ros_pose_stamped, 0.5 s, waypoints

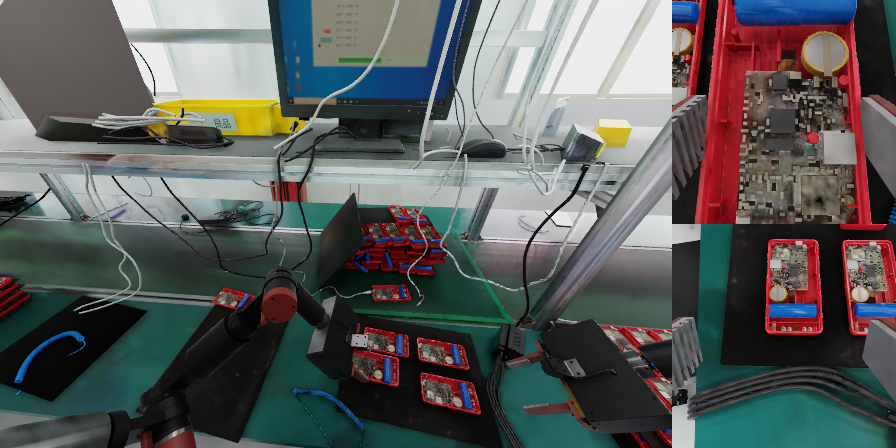R 297 -356 132, 13 63 -76, 98 -20 1, 70. L 370 -63 66, -12 -58 -80, -98 21 0, 60. Base. Camera 101 1 629, 84 0 -55, 0 -100 0
right_pose: {position: {x: 0.2968, y: -0.3556, z: 0.1316}, orientation: {x: -0.726, y: -0.595, z: -0.267, w: 0.216}}
right_gripper: {position: 0.0700}
left_pose: {position: {x: 0.3705, y: -0.0626, z: 0.0664}, orientation: {x: 0.598, y: -0.738, z: 0.198, w: 0.242}}
left_gripper: {position: 0.0595}
base: {forward: 0.0000, left: 0.0000, turn_left: 0.000}

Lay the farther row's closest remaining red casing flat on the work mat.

right_pose: {position: {x: 0.2970, y: -0.3559, z: 0.1316}, orientation: {x: -0.726, y: -0.595, z: -0.267, w: 0.216}}
left_pose: {position: {x: 0.3636, y: -0.0954, z: 0.0449}, orientation: {x: 0.600, y: -0.737, z: 0.195, w: 0.242}}
left_gripper: {position: 0.0482}
